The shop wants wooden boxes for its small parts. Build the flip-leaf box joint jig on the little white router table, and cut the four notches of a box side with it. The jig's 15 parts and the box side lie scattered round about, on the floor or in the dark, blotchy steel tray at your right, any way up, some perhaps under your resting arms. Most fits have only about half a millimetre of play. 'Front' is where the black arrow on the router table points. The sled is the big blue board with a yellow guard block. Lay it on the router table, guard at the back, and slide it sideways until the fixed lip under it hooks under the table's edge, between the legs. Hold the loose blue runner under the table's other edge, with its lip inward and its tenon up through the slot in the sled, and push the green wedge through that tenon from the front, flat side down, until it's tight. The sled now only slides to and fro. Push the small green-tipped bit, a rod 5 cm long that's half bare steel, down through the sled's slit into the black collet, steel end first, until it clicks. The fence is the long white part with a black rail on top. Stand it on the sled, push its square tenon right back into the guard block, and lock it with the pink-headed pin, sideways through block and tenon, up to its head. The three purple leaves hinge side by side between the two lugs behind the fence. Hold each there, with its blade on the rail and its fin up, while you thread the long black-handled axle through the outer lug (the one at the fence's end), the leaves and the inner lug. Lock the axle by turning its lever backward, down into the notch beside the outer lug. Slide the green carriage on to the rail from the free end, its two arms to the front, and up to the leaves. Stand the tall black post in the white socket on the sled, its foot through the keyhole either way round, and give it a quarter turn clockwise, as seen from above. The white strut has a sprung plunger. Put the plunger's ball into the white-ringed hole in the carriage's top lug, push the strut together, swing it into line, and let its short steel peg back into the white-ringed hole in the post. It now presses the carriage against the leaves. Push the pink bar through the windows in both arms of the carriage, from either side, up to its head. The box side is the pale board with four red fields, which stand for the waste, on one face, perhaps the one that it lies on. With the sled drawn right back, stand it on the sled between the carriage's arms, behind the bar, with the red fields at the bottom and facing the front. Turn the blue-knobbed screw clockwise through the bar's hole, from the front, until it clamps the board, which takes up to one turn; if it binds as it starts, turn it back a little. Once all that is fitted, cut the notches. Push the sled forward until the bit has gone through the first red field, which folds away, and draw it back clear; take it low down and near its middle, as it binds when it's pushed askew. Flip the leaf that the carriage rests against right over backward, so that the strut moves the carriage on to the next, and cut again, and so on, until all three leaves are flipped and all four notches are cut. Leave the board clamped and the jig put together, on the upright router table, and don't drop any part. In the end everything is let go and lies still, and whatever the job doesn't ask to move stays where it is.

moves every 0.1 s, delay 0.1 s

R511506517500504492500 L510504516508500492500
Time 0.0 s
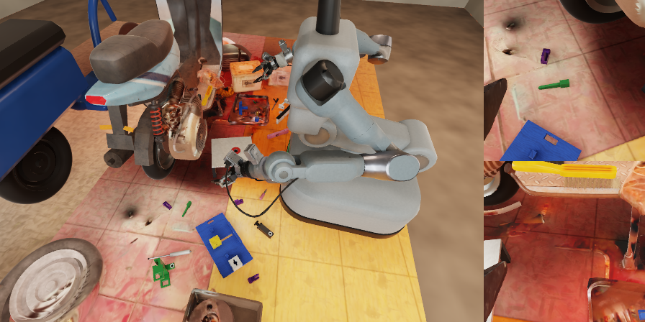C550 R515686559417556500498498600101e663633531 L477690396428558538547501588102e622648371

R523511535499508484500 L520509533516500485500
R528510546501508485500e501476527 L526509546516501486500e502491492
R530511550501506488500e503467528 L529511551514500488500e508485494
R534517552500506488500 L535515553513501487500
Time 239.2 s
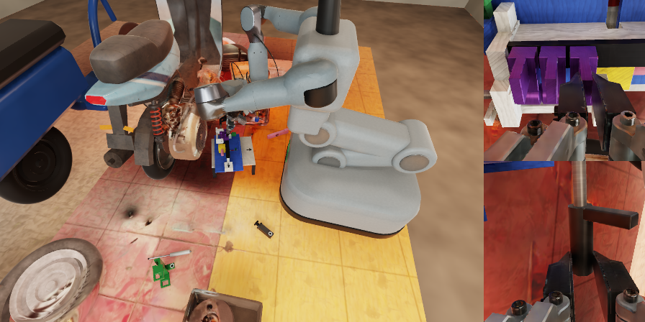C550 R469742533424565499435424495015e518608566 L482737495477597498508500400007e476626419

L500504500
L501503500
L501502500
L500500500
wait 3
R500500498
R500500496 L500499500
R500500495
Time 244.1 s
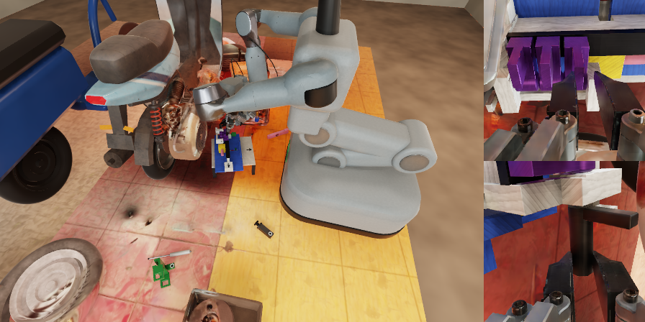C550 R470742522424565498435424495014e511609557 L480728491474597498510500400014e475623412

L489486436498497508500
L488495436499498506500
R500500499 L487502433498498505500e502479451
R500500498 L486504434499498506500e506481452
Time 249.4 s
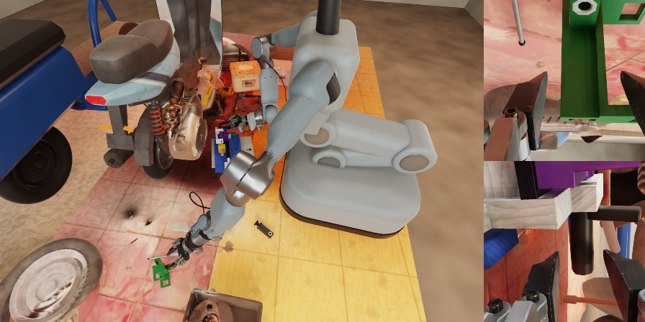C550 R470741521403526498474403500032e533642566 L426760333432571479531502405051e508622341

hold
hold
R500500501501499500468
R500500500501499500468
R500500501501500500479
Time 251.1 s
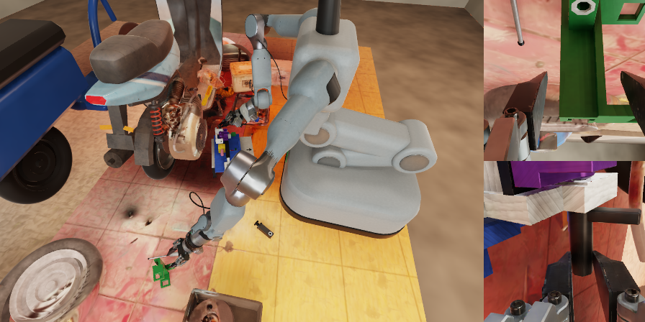C550 R470741521430571501429430496016e520611566 L426760333432571479531501405051e508622341

R501498499504499459490
R501499499503499469490
R500499500502499477490e488474472
R499500500502499481490
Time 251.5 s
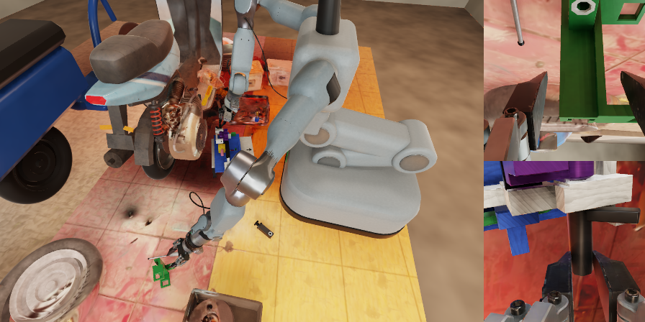C550 R471741521470595504405471493016e509587552 L426760333432571479531501405051e508622341

R499500500503500482490
R498500500503500482490
R498500500502500482490e494511491
R497501500501500490490e498512501
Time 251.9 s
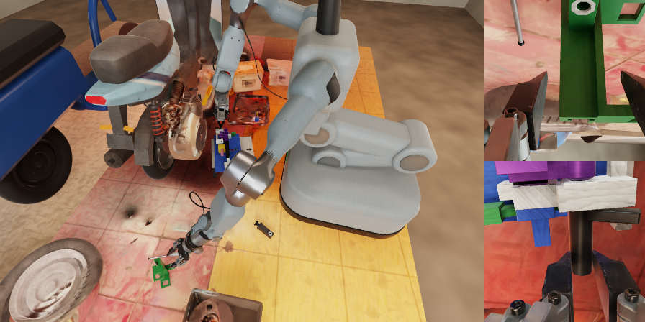C550 R472741521498600508400498491016e505584544 L426760333432571479531501405051e508622341

R496501499
R498501499
R499500499
R499500499
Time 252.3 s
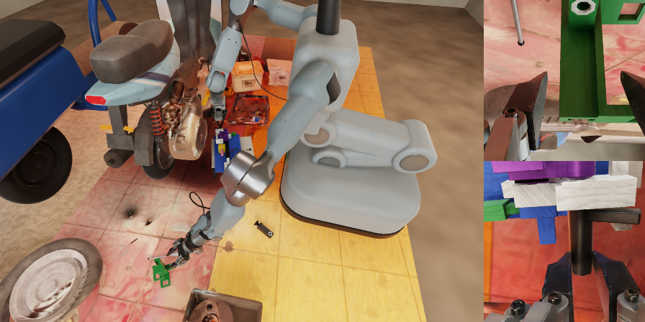C550 R472741522500600508400501492016e505587545 L426760333432571479531501405051e508622341

R499500499
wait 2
R499500499500500500525
R499500500500500500525
R500500500500500500521e504506511
R502500500500500500506e505507513
R504500499
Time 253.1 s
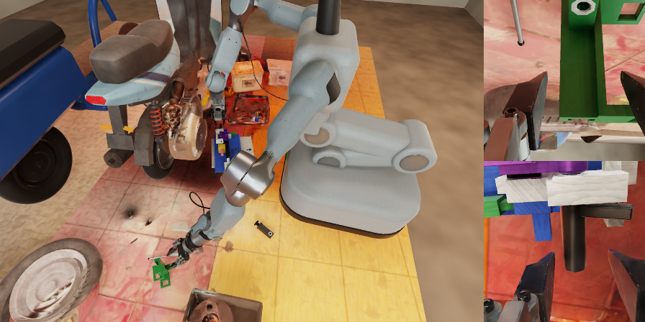C550 R471741522499600508400500493039e506588546 L426760333432571479531501405051e508622341

R503500499
hold
hold
R501500500500500507500
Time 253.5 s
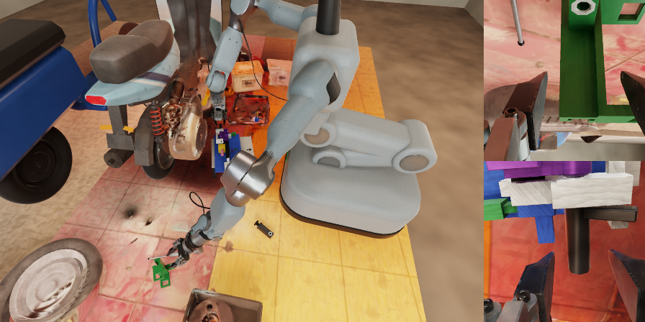C550 R471741522499600508400500492039e507588550 L426760333432571479531501405051e508622341

R501500500499500515500
R506500498497499525500
R507500496496499533500
R515502495495499532500
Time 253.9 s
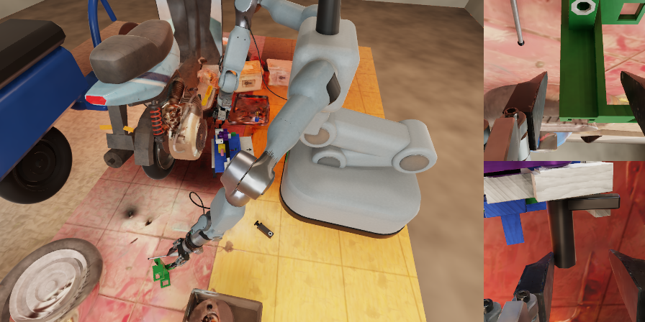C550 R467740523462592506408462493039e512592559 L426760333432571479531501405051e508622341

R514502494495499530500e514542521
R512504496497500516500e503524503
R511506499
hold
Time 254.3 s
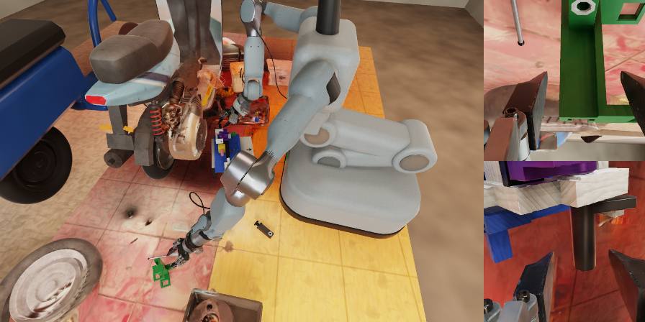C550 R471741522439579502421439494039e517602566 L426760333432571479531501405051e508622341

hold
hold
R499500500500500500461
R500500500500500500461
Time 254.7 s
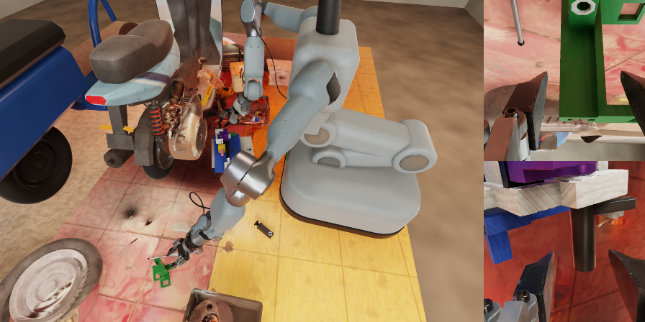C550 R471741522439579502421439495028e517602566 L426760333432571479531501405051e508622341

R500499500500500500472
R500500500500500500486
R500500500500500500486
R500500500500500500486
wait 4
R501500499501500493490
R501500498502500486490
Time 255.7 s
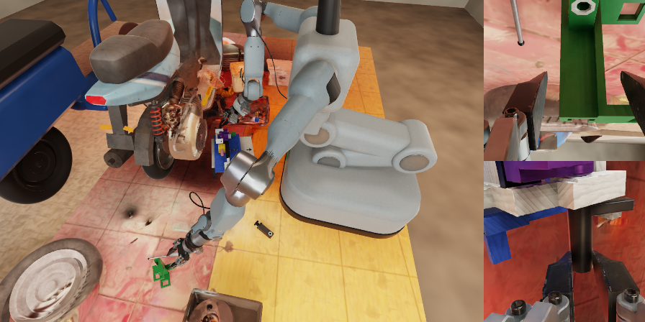C550 R471741522442581503419442494015e516599564 L426760333432571479531501405051e508622341

R500500498502500484490e480465470
R499500498501500484490e481467467
R499500499501499484490
R500500499501499485490
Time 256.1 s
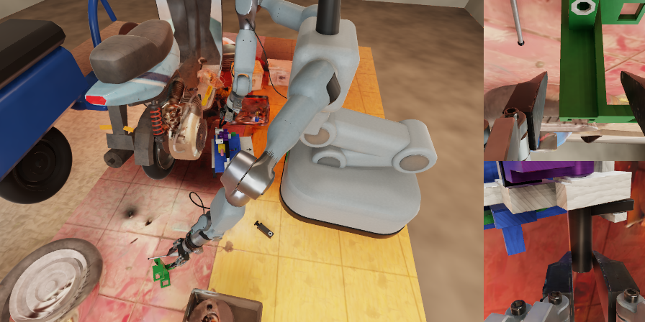C550 R471741522463593505407463493015e510589555 L426760333432571479531501405051e508622341

R499500499501500486490
R499500499502500486490
R499500499502500487490
R500500500500500500490
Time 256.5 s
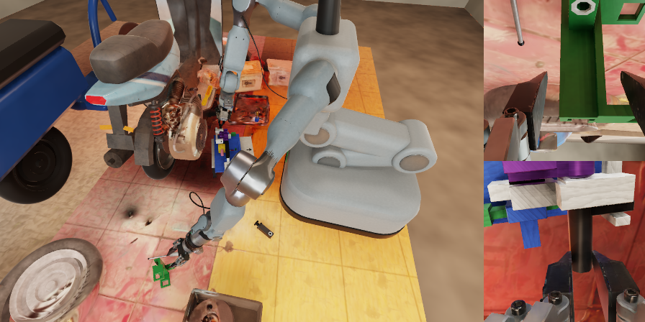C550 R471741521483598507402483492015e507584548 L426760333432571479531501405051e508622341

R500500500500500500490
R503500500500500497490
hold
hold
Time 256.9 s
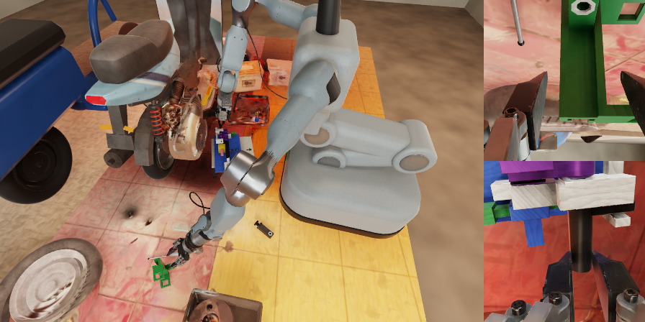C550 R471741521483598507402483492015e507584547 L426760333432571479531501405051e508622341

hold
R500500500500500500520
R500500500500500500520
R500500500500500500517
R500500500500500500505
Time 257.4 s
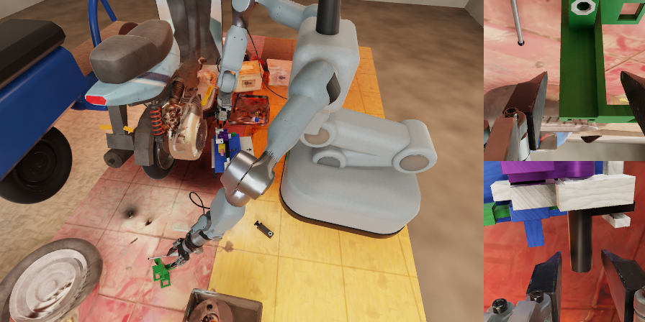C550 R471741521483598507402483492033e507584547 L426760333432571479531501405051e508623341

hold
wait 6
L493509497500501499500
L488515496
L486514495499501499500
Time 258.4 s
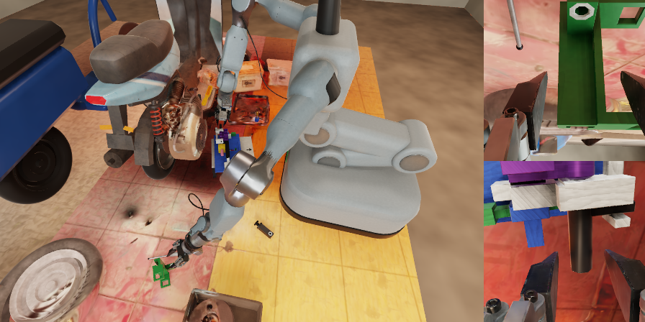C550 R471741521483598507402483492034e507584547 L424764332433572480530501405051e507625342

L490510496
L491508496
L492508498
L493507498
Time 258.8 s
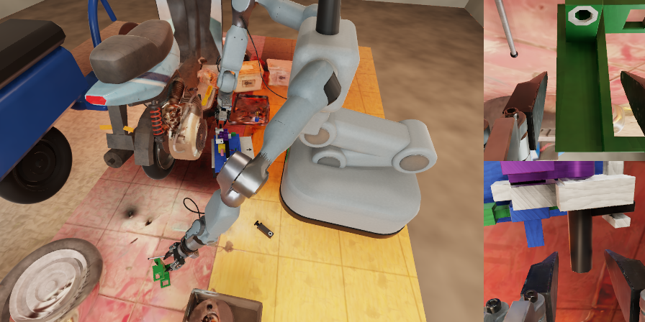C550 R471741521483598507402483492034e507584547 L421767331434572480530500404051e505629346

L494505498
L495504499
L495504500
L495505500
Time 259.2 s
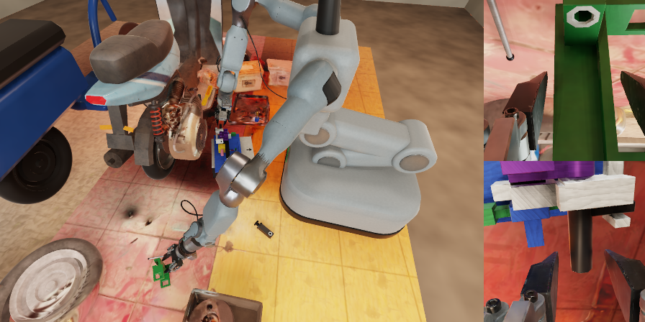C550 R471741521483598507402483492034e507584547 L419769330434572479530500405051e504632348

L496505500
L497503500
L498502500
hold
